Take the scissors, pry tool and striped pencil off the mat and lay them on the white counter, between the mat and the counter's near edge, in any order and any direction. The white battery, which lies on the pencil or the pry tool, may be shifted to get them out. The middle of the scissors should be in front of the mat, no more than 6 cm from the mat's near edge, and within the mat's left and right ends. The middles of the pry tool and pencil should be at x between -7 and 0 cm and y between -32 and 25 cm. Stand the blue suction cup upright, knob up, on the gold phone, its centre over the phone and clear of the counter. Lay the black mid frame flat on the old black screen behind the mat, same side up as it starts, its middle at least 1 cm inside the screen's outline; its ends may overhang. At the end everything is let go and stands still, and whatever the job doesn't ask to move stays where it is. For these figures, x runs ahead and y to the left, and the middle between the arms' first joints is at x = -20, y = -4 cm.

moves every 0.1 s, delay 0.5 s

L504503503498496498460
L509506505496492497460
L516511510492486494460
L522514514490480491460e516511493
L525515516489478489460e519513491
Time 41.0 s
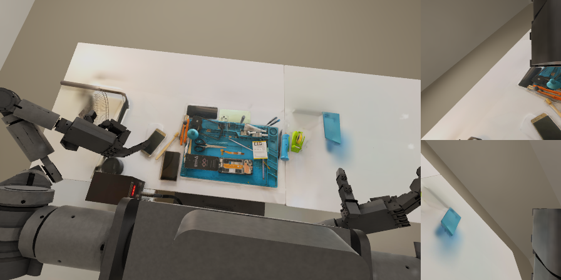C573 R628680273513537592401502514162e617674199 L409680328513537592599504485168e374663277

L525518515487477489460
L527518516487476489469
L528517516488477489486
L527517514488477489500
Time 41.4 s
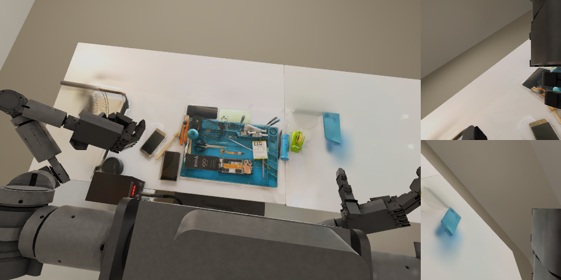C573 R628680273513537592401502514162e617674199 L414683333499544590600495504097e380666277

L527517513487476489500
L527517511488476489500
L529518508488476489500
L537525505488478490500
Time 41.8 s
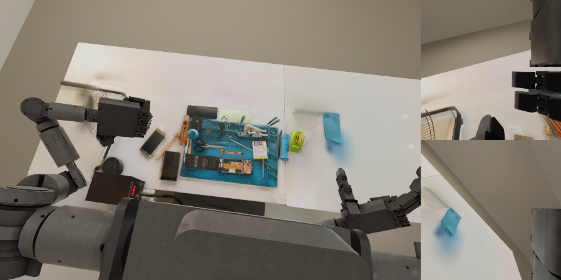C573 R628680273513537592401502514162e617674199 L424690340477563574590484541040e392672273

L545530504490481491500
L551534496490482491500
L552536490490483491500
L553535487491483491500
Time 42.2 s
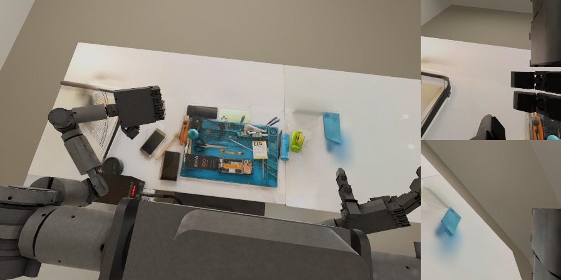C573 R628680273513537592401502514162e617674199 L435698346465580549564482575039e408675267

L553535487491483491500
L545537488492488493500e516491481
L535539491494492495500e500499490
L521531494498497498500
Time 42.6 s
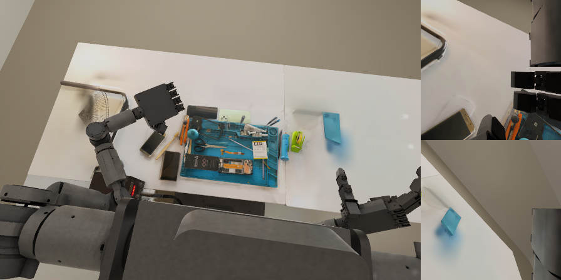C573 R628680273513537592401502514162e617674199 L450710348464589527538488592039e426675257

L512521497
L505509500
L502499501e493504499
L501498501e494504497
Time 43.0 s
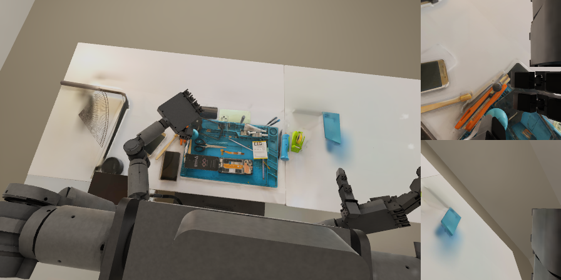C573 R628680273513537592401502514162e617674199 L473729343472596505513499599039e442669246

L502498500
L502498500
L502498501
hold
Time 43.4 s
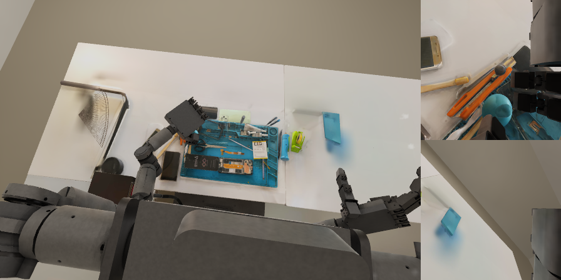C573 R628680273513537592401502514162e617674199 L476739340473596502511501599039e441669246

hold
L501501500503500499500
L502502500507501499500
L503504499509501498500
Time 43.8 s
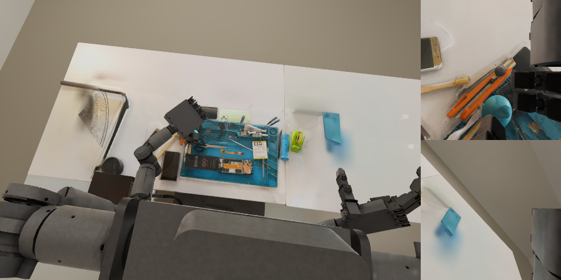C573 R628680273513537592401502514162e617674199 L476739340473596502511501599039e440669246

L503506500511501497500e487507497
L502510500507501498500e485508501
L502514498
L501513500
L500512500
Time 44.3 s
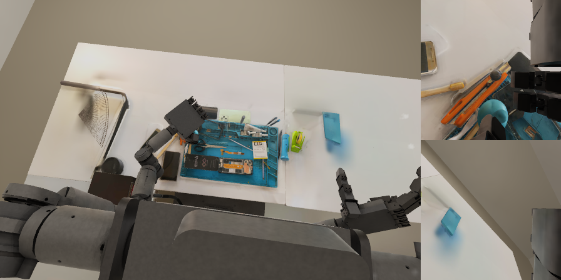C573 R628680273513537592401502514162e617674199 L477738342473596511512492599039e440670246

L500506500
Le495502500
Le495502499
hold
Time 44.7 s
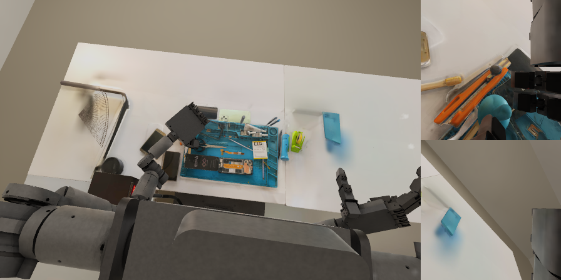C573 R628680273513537592401502514162e617674199 L478743340476595519513484598039e436671246

hold
hold
L500500501501500500479
L500501501500500500479
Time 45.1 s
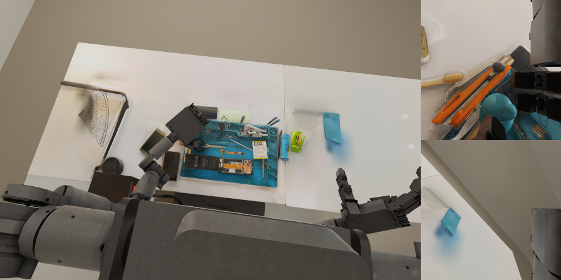C573 R628680273513537592401502514162e617674199 L478746340476595518513484598039e435672248

L500500501500500499495
L500499502
hold
Le495502499
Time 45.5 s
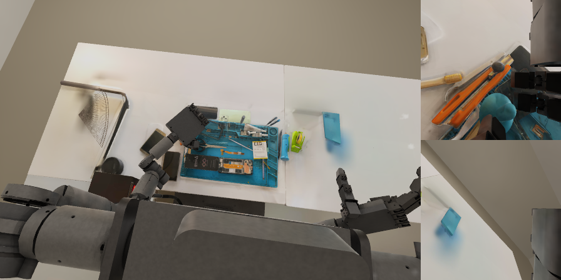C573 R628680273513537592401502514162e617674199 L478746340476595519513484598039e435672247

Le495502499
hold
hold
hold
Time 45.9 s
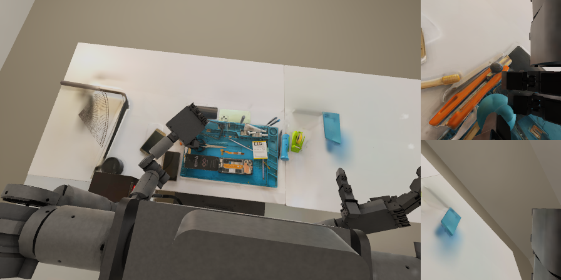C573 R628680273513537592401502514162e617674199 L478745341477595519513483598020e435672248

hold
hold
hold
hold
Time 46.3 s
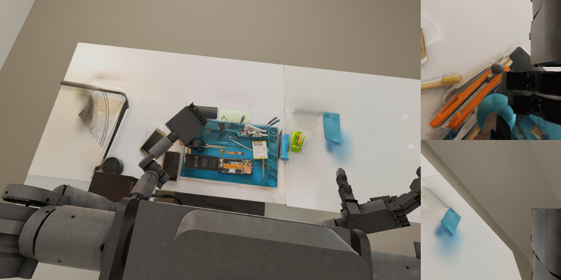C573 R628680273513537592401502514162e617674199 L478745341477595519513483598020e434672248

L499491503496503501500
L498482505493506501500
L485479508494514503500
L474480508493520505500
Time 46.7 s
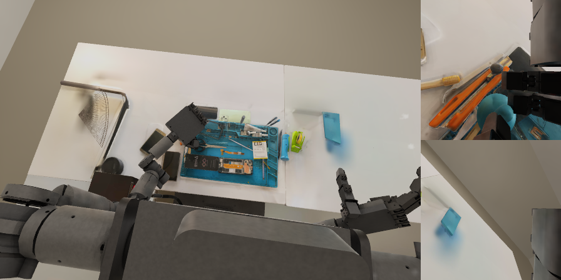C573 R628680273513537592401502514162e617674199 L478745341477595519513483598020e434672248

L462487509495525506500
L457493507496528505500
L451499501498520503500
L448503497501513501500
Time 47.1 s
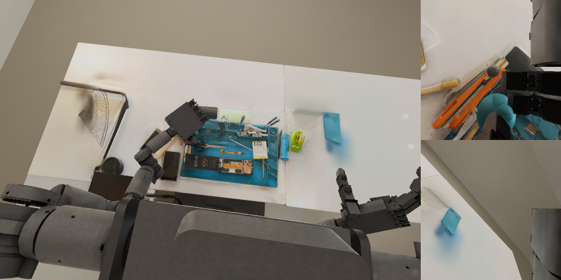C573 R628680273513537592401502514162e617674199 L478742342478596514517490598020e430674248

L448512487502506499500
L448515482503501498500
L459516483502500498500
L471513487501500498500
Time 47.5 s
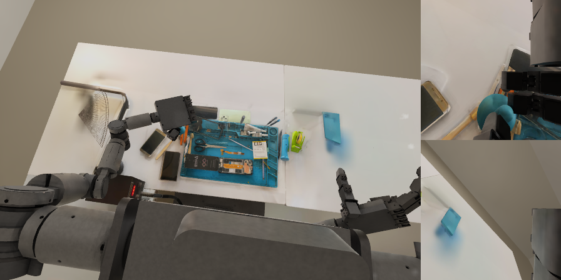C573 R628680273513537592401502514162e617674199 L464736344477596513552501585020e407674269

L483512491
L490514495
L495513496
L497512496
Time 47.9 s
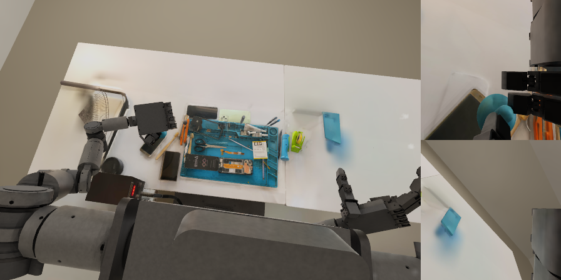C573 R628680273513537592401502514162e617674199 L440739340481596520562496578020e394671273

L499507498
hold
hold
hold
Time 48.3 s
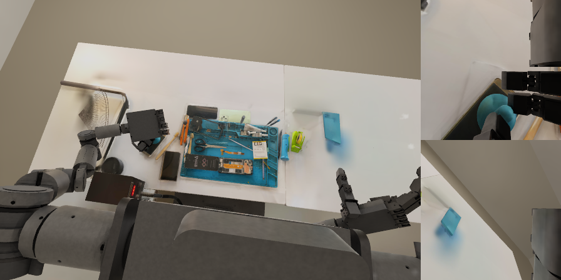C573 R628680273513537592401502514162e617674199 L433745336482596521562495578020e392670273

hold
L500500500500500500517
L500500500500500500517
hold
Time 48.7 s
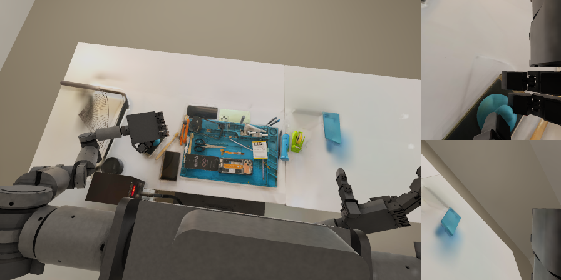C573 R628680273513537592401502514162e617674199 L432748335481596520562496578020e392669276

hold
hold
hold
hold
hold
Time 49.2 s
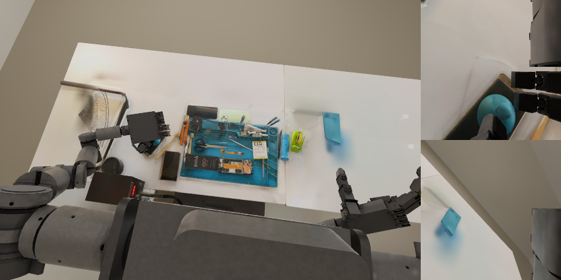C573 R628680273513537592401502514162e617674199 L432748335481596520562496578037e392669275

hold
hold
L500491501
L500482501
L499481501
L500483500
L500491500
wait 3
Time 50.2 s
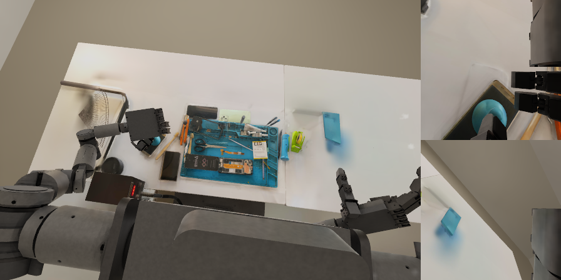C573 R628680273513537592401502514162e617674199 L433742336482596521562495578037e391671272

L507498505499499501540
L515496510498498502540
L527492518497497503527
L537489525495496504515
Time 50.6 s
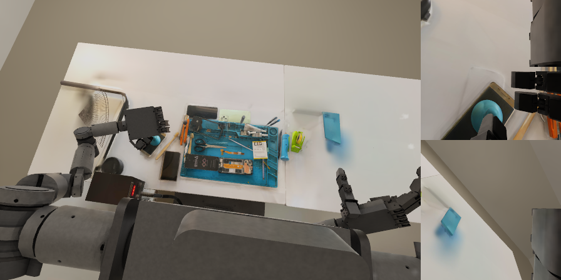C573 R628680273513537592401502514162e617674199 L433739336482596521562494578037e390672269

L544487529494495504500
L547486531494494504500
L547491524497491502500
L546497517500487500500
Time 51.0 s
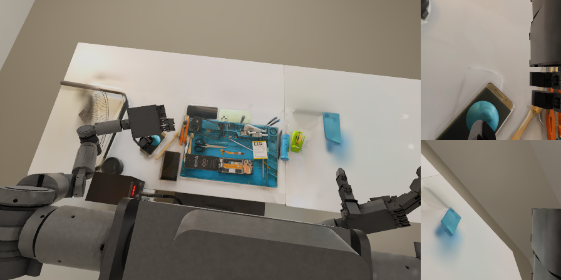C573 R628680273513537592401502514162e617674199 L437739339479596517560499580083e392672270

L539504505503481495500
L533509497507477492500
L529513492507478492500
L528513491506479492500
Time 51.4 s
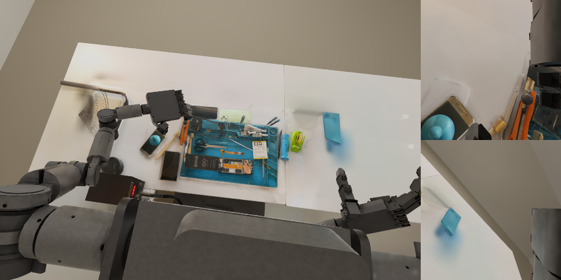C573 R628680273513537592401502514162e617674199 L456734351472596507551509585093e404670276

L521509492503485494500
L517504494501491495500
L507503498501495497500
L503501498
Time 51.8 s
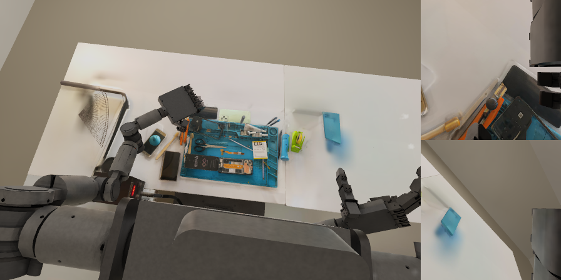C573 R628680273513537592401502514162e617674199 L471736354476597506525500597094e419673265

hold
hold
hold
hold
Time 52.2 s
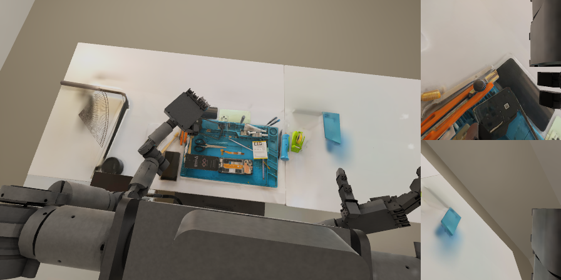C573 R628680273513537592401502514162e617674199 L479739352482598508505493600094e434671255

L504506497500498500500
L508511494500496500500
L510513492499496500500
L509515493499496500500
L506513496
L502510499
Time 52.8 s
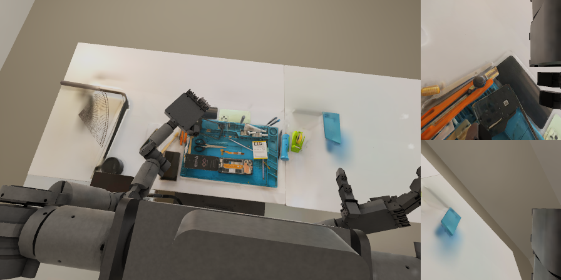C573 R628680273513537592401502514162e617674199 L479740351483598508503492600094e435671255

L500505500e494502504
Le494503499
hold
hold
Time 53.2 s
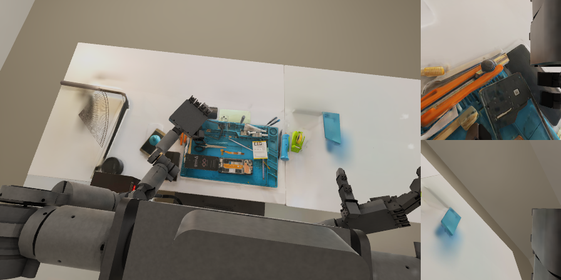C573 R628680273513537592401502514162e617674199 L482747347481598506498494600094e440668255

hold
hold
L500500500500500500479
L500501500500500500479
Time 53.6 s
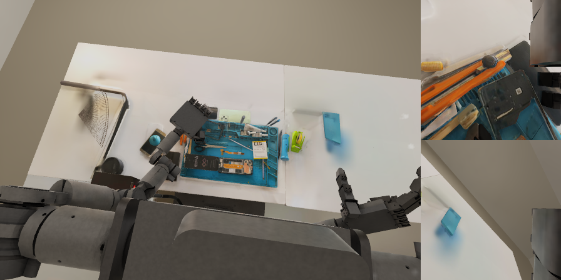C573 R628680273513537592401502514162e617674199 L483749347482598506498494600094e439668257

L500501500500500500493
L500501500
hold
hold
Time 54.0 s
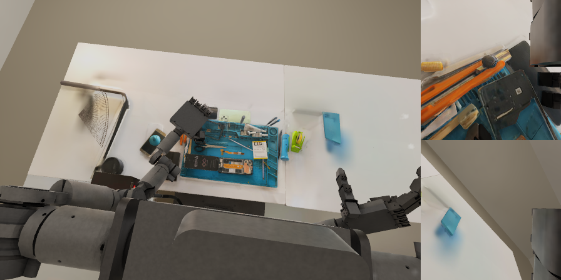C573 R628680273513537592401502514162e617674199 L483749347482598506498494600088e439668257

hold
hold
L500492501
L500485502
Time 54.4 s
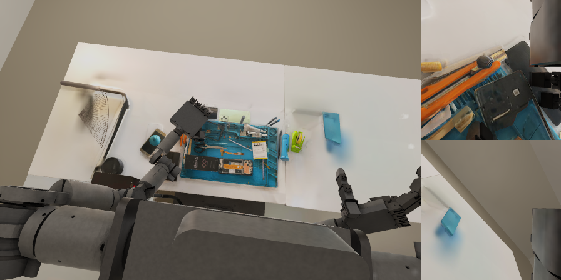C573 R628680273513537592401502514162e617674199 L483749347482598506498493600076e439668257

L495487513500498501500
L491492523499496503500
L488495531498495503500
L486497534498495503500e496493530
L486498534498495504500e496490533
L486498534498496504500
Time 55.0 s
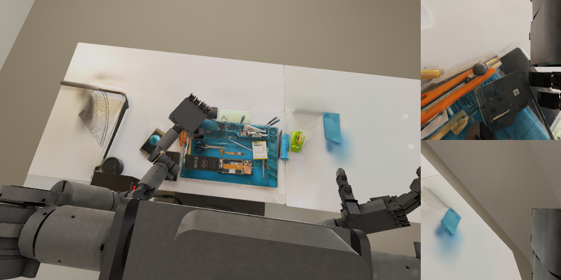C573 R628680273513537592401502514162e617674199 L482745349482598505497494600076e439669256

L490500527498497502500
L493504520499497502500
L497508511
L500507505
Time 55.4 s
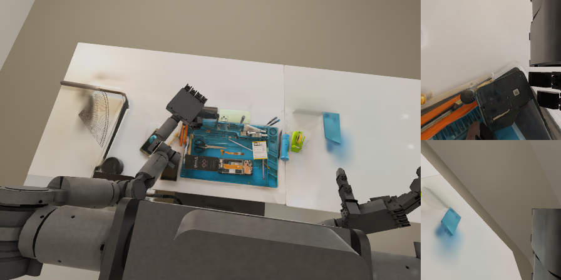C573 R628680273513537592401502514162e617674199 L477744361477597500489497599076e439666265

L502504502
L501502502e490496512
L501501501e495499505
hold
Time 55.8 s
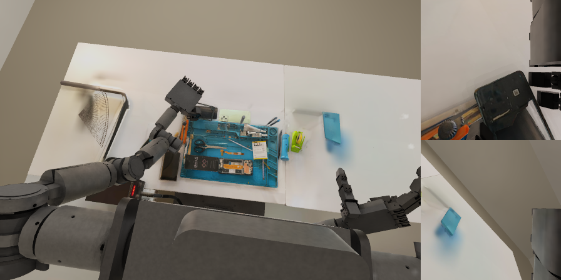C573 R628680273513537592401502514162e617674199 L473746371471596497486499599076e438658281

hold
hold
hold
L500496496
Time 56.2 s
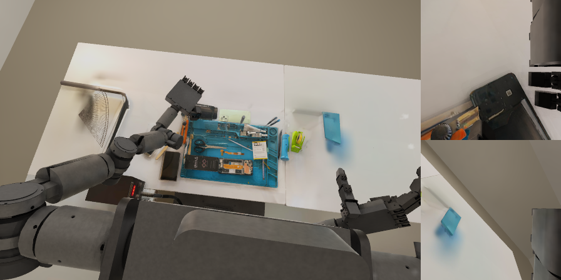C573 R628680273513537592401502514162e617674199 L473747372472596497486499599074e434652292

L499493494
L503484493
L508484476504504500500e471449557
L508494457503506500500e458433586
L506504435501507499500e443432598
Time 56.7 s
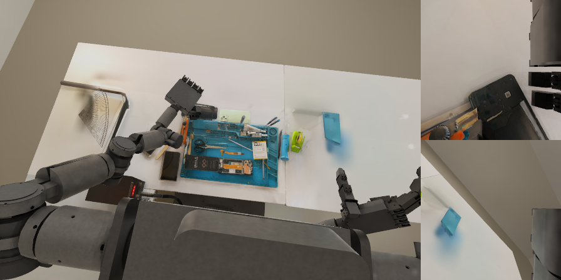C573 R628680273513537592401502514162e617674199 L473747373473596496484499599074e435653290

L506502438503507500500e428428625
L509499441503508500500e425421654
L509499441503508500500e428418678
L507501446503507500500e431418700
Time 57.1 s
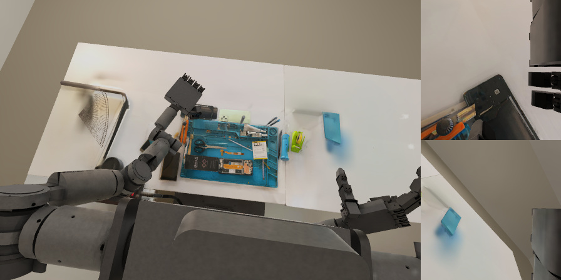C573 R628680273513537592401502514162e617674199 L475740368474596502488494599073e444659272

L507500452503506500500e435421719
L504500466502504500500e437423735
L503501478e439426749
L501501489e440428758
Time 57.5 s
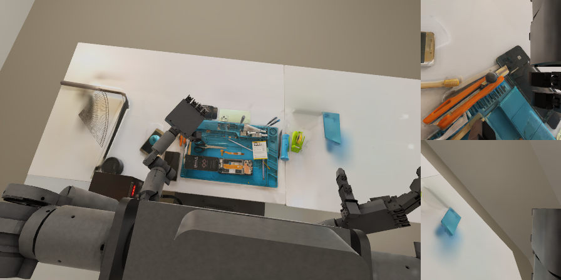C573 R628680273513537592401502514162e617674199 L478740342475597509499491600073e447665246

L500501497e441429764
Le441429767
Le441429767
L500509500
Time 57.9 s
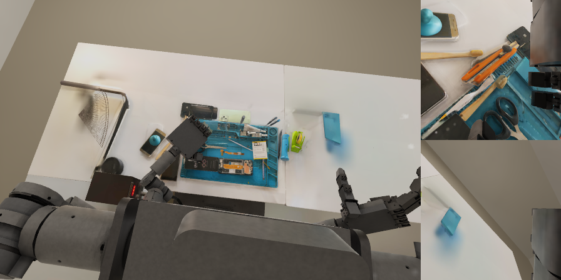C573 R628680273513537592401502514162e617674199 L481740324477596514507487599073e445665231

L500517501
L501518501e488510508
L501516502e486510507
L501514500
L500511500
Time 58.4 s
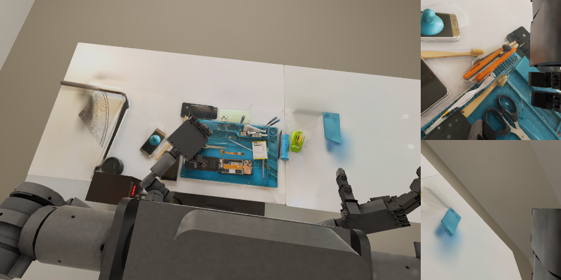C573 R628680273513537592401502514162e617674199 L481741322477596514507487599073e444665230

L499506500
L499502500e494503499
Le494503498
hold
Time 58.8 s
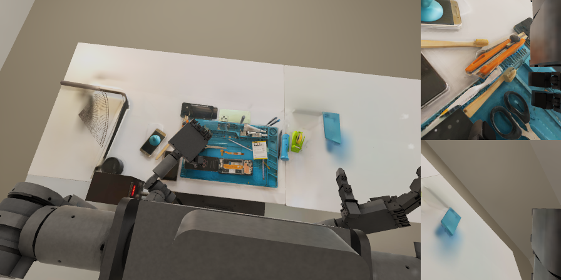C573 R628680273513537592401502514162e617674199 L481748322477596514507487599073e441668233

L499501500500500500482
L499501500500500500482
L500501500500500500494
Le490504497
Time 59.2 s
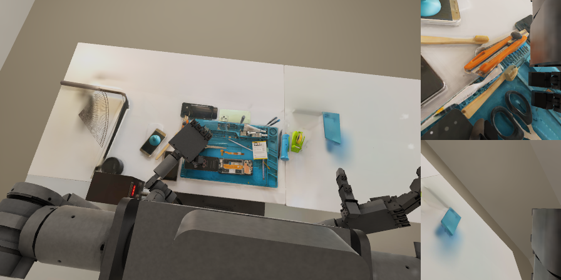C573 R628680273513537592401502514162e617674199 L481750323477596514506487599073e440669234

Le490504497
hold
hold
hold
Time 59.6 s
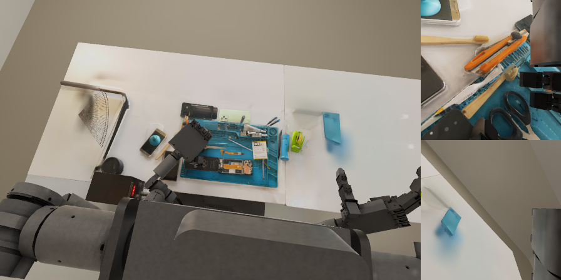C573 R628680273513537592401502514162e617674199 L481750323477596514507487599058e439669234

hold
hold
hold
hold
